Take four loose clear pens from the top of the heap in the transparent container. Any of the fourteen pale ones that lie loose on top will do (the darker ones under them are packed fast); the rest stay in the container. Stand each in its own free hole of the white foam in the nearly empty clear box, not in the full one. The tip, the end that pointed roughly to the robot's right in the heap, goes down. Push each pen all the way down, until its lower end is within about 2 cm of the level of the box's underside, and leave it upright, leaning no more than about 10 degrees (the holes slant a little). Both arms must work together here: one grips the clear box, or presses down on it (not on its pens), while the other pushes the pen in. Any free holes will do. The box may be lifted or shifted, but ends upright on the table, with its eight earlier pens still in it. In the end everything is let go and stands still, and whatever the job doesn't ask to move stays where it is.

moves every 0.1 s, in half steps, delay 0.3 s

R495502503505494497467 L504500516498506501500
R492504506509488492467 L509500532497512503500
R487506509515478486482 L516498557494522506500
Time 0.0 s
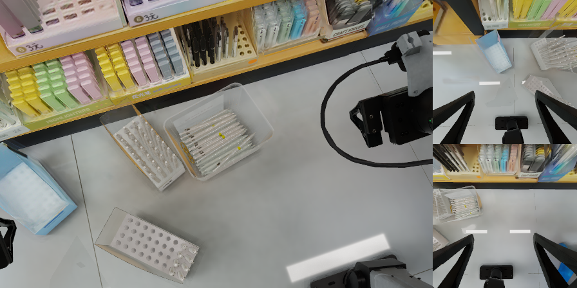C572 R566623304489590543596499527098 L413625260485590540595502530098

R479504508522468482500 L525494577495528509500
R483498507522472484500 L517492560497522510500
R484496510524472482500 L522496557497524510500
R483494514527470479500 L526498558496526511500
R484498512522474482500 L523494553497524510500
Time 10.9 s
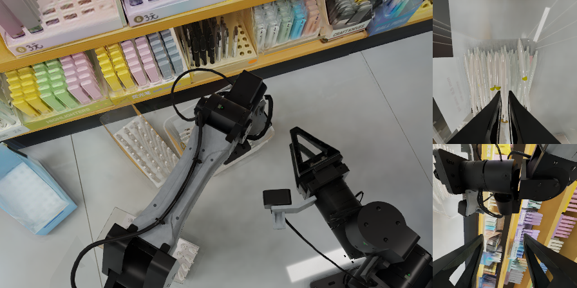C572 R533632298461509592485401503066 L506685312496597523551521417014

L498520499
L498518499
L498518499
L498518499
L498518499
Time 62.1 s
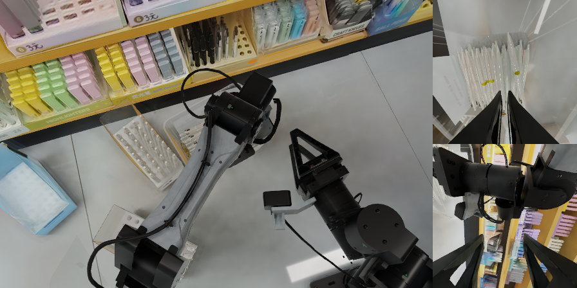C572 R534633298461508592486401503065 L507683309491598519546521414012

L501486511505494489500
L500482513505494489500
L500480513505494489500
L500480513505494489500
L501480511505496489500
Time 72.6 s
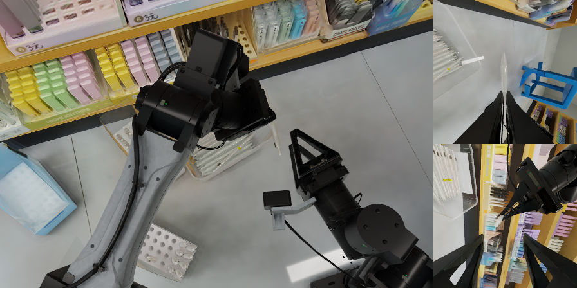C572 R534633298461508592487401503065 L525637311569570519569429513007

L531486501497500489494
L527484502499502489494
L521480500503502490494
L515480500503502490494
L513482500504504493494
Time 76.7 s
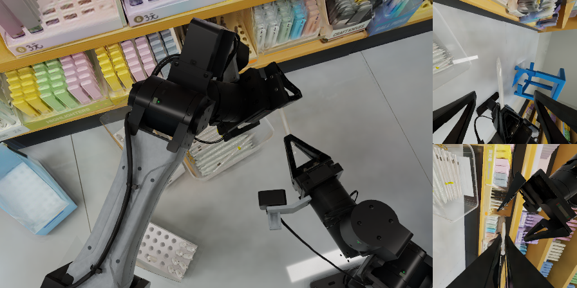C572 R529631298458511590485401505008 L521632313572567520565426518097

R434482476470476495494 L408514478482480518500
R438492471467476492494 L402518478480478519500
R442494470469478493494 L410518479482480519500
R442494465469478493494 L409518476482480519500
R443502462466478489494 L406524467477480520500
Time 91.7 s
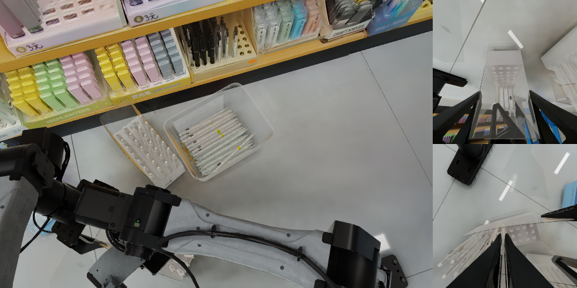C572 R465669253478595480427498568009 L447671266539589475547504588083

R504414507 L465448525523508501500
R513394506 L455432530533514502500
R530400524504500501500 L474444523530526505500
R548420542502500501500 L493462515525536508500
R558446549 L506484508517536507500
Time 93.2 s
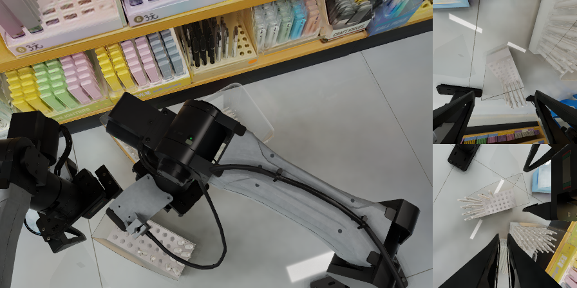C572 R478644278468594488430485570015 L447658270524596484577491563097

R570434536522496517500 L516490530520540510500
R570438532524496518500 L515488532520538508500
R570436536532496518500 L517488534520542508500
R572440539536496517500 L519490535520544510500
R560448531535498515500 L517494534518538510500
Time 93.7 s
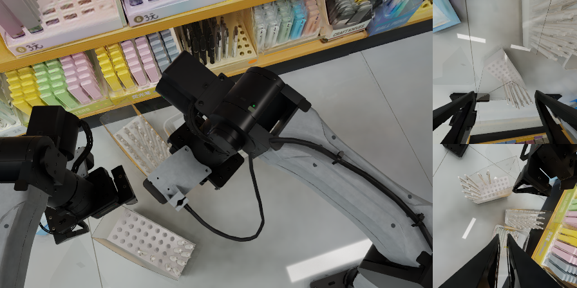C572 R490637288462592497433475569015 L452656272515598487590492544097

R561450533540500514500 L520496537518542510500
R560454535546502514500 L523496542520546510500
R564456538551504511500 L530494551521552513500
R563454540557506513500 L535496557521554513500
R555456540559508514500 L536502561521556515500
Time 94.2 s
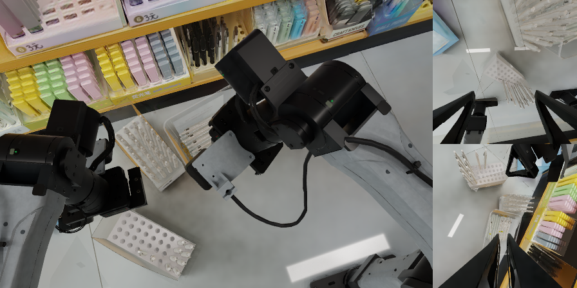C572 R502632294455589512435459564015 L456653274507599493597495522097

R549462538559510512500 L536506561518556516500
R543462538559512512500 L539506564520556517500
R539462537561514512500 L543504570520556517500
R538462535560516514500 L547506573521556515500
R536462532560520516500 L551508578521556515500
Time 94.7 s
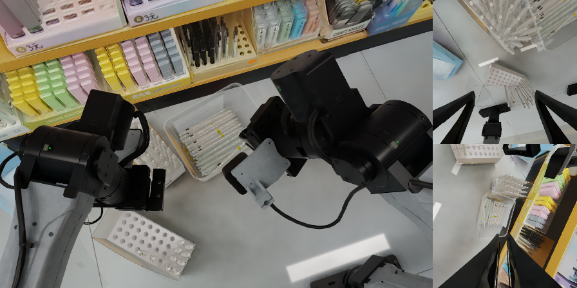C572 R513630299453580537440440553015 L464651279498600501599502489097

R534460531561522521500 L555512582520554517500
R533460529560522523500 L562514586522556517500
R530460526559524524500 L569518590522556517500
R527456521558524528500 L572522593522556517500
R523454515555524532500 L574528594522552517500
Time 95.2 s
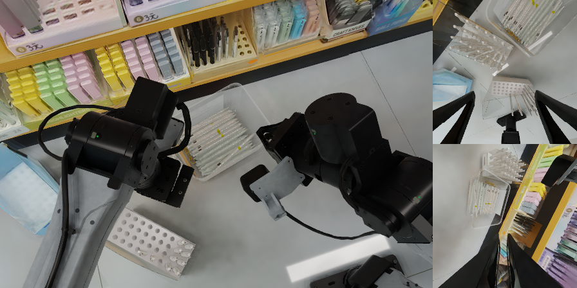C572 R521633301453564561448424539015 L474650287491599512590513459097

R524454511553524533500 L574532594522550517500
R519448512543522530500 L561530579519540514500
R522448509540522533500 L561534579517536512500
R523448507538520535500 L563540580517536512500
R525458499536520534500 L569544582517536512500
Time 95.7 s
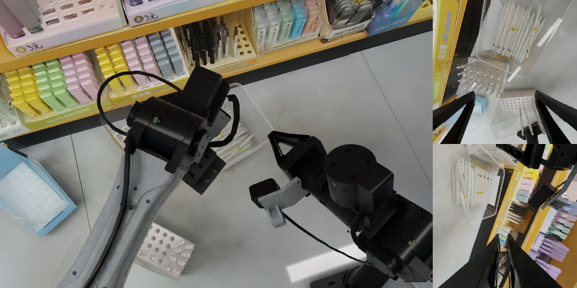C572 R526637300455543578458412524015 L487653298486596524572526436097

R520452502529516530500 L555540565514528509500
R518448503527516529500 L548540556512524508500
R518450503525514528500 L541534552513520506500
R519458500522514525500 L544532555513518504500
R518460497520512523500 L544536553511518504500
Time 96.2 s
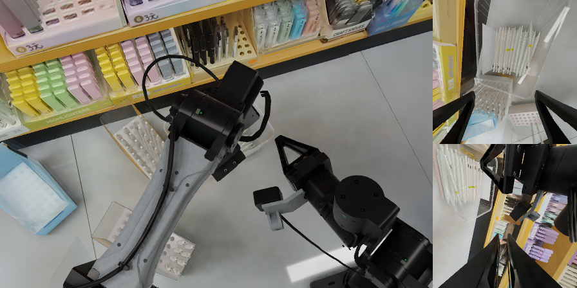C572 R529638300457528586469406515015 L496659305484594530559533426097

R515456498518512522500 L540538548511516504500
R515458498518510522500 L534536540510514503500
R515458498516510522500 L531532537510512503500
R515460498515510519500 L533534537508512502500
R515460498515508519500 L532538539508512502500
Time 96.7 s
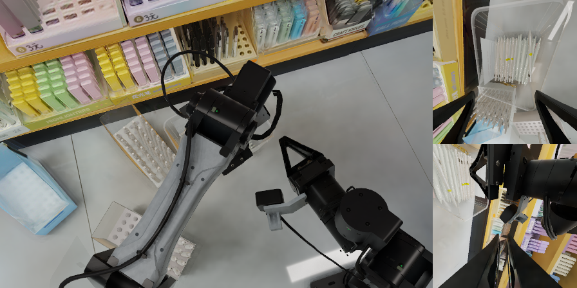C572 R530639299458520589475404510015 L500661310484592535552538424097

R515462498515508519500 L532536539508512502500
R513462500513508519500 L526530531506510502500
R512460502512508516500 L524522530506508500500
R510458501512508516500 L520522525506506500500
R510460501510506514500 L517522520504506501500
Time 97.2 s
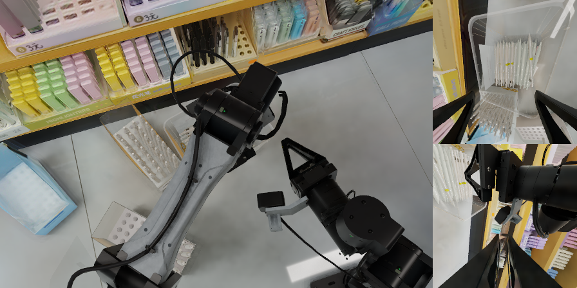C572 R531639298459516590478403508015 L502664312484592537549540422097

R511462499510506514500 L516526517504506501500
R508468500509504511500 L517520520504506499500
R506476500506504508500 L518520518504504499500
R502488501 L514514517
R500494500 L509508513
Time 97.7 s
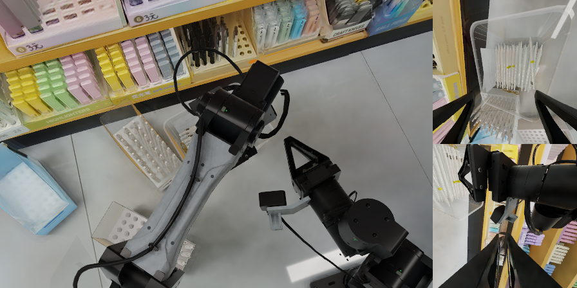C572 R532636298460511591483401504015 L503665313484591538547541422097

L504500507
L501494504
L500494500
L497496497
L497496497
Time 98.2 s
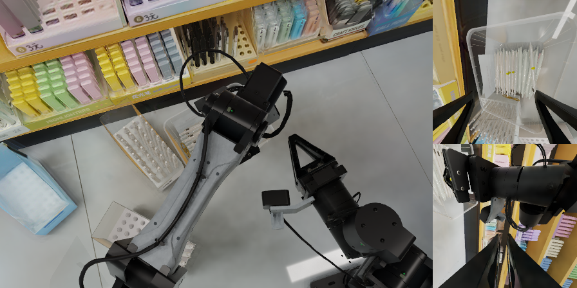C572 R533634298461508592486401503015 L505667315485591539546542422097

L497496497
L497496497
L497496497
L497496497
L497496497
L497496497
R500504500 L497496497
R500504500 L497496497
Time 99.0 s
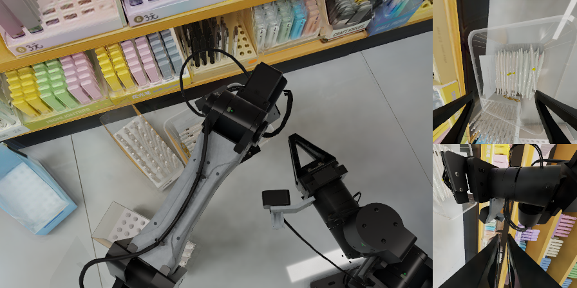C572 R533633298461508592486401502015 L505667315485591540546542422097

R500504500500500500540 L497502495494500498460
R500504500500500500540 L498506493489500495460
R500502500500500500533 L501522490483500488460
R500504500500500500512 L504550487473502485460
R500504500500500500506 L498586487466502488462
L498594493468500488482
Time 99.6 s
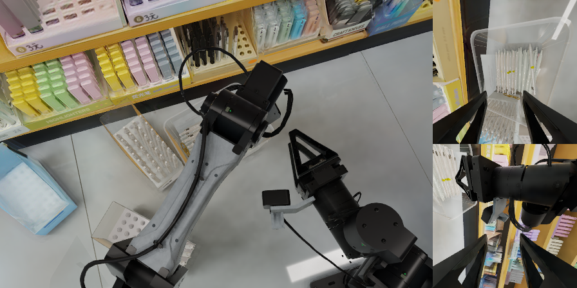C572 R533633298461508592486401502059 L506663315488591540547541422050

L502588494472500487500
L506566495480502490500
L510558503488502492500
L512544510496502493500
L509544513496502493500
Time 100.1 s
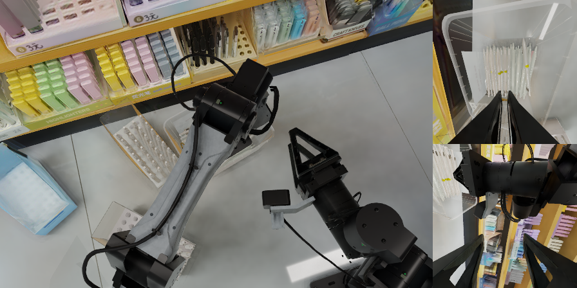C572 R533633298461508592486401502065 L504675312492597524550525417012

L507536512498502493500
L507520517503502490500
L506524514500500492500
L506518514502500492500
L507504517505500491500
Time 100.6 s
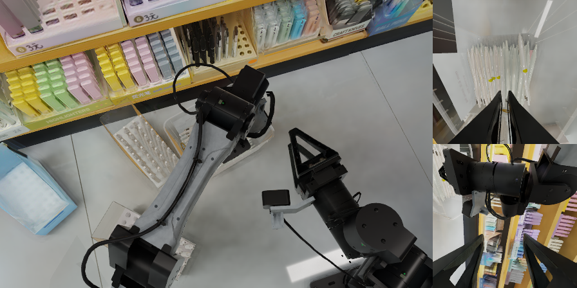C572 R533633298461508592486401502065 L504682312492598521549522416012

L506504514502500492500
L503498509502500492500
L503496509502500492500
L503496509502500494500
L503492509502500494500
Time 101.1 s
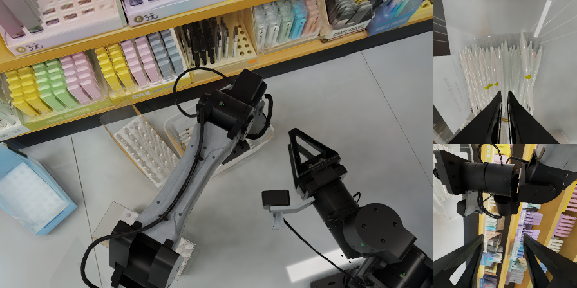C572 R533633298461508592486401502065 L505685312493598520549521416012

L504492507
L503496505
hold
hold
hold
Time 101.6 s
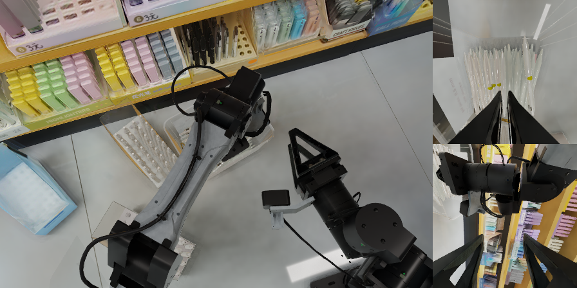C572 R533633298461508592486401502065 L505684313495598521550521416012

hold
L501508502
L501514502
L501520504
L499526502
L498528499
L497524497
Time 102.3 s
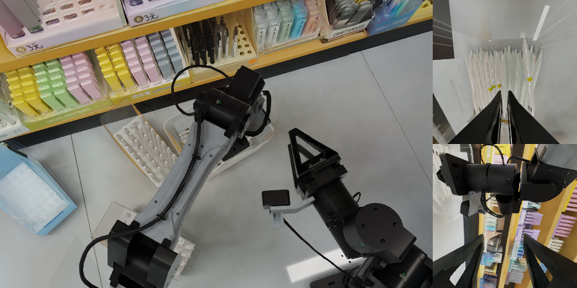C572 R533633298461508592486401502065 L505684314496597522550521416012

L497518497
L497514497
L497512497
L497512497
L497512497
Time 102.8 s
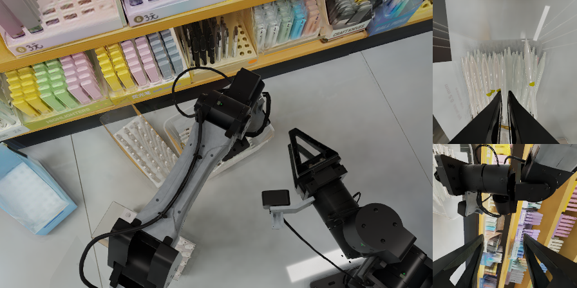C572 R533633298461508592486401502065 L506687314496598522550521416012

L497512497
L497512497
L497512497
L497512497
L497510497
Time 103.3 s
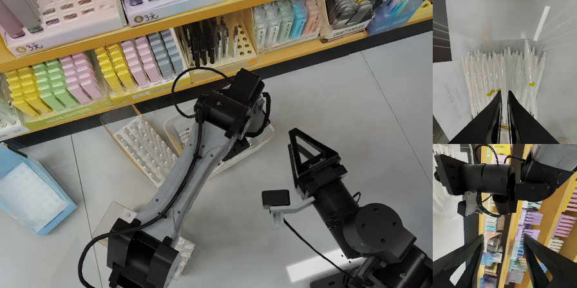C572 R533633298461508592486401502065 L506687314496597522550521416012

L497512497
L497510497
L497510497
L497510497
L497510497
L499510498
L499510498
L499510498
L497510497
L499508498
L499510498498500501488
L499508498498500501488
L499508496498500501495
L499508496
L499508496
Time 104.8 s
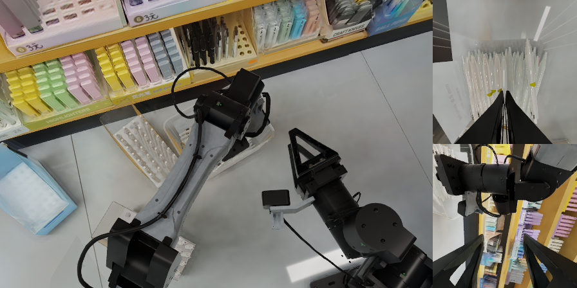C572 R533633298461508592486401502065 L505687315496597523550521416000

L499508496
L499506498
L499506498
L499506496
L499506496
L499504498
L499504496
L499504496
L499504498
L499504496
L499504496
L499504496
L499504496
L499504496
L499488496
L502470494
L502442492
L502414486504500501500
L500394487515502507500
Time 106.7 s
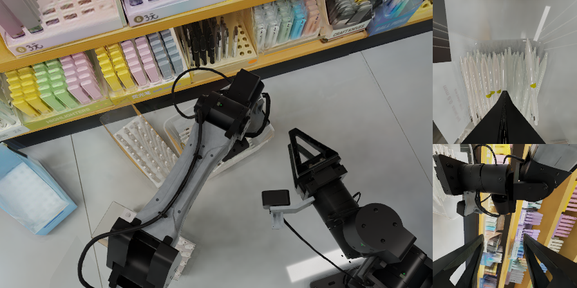C572 R533633298461508592486401502065 L505687315496598522550521416000

L499374491528502511500
L503366505540500514500
L509352513550502513500
L512354522549500503500
L509368524541498496500
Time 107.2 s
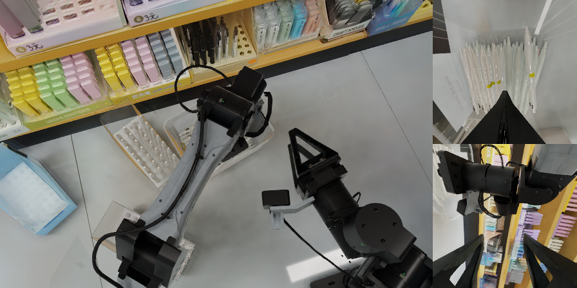C572 R533633298461508592486401502065 L503684311485597521546525415000

L512384531537496488500
L511400526531496487500
L511412520527498487500
L511410518527498487500
L512410516525498487500
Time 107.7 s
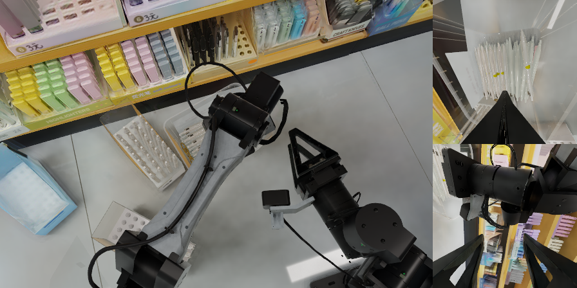C572 R533633298461508592486401502065 L504678312480594529543535416000

L509422513520498489500
L506450508512498493500
L503478505506500495500
L497500497
L497506495
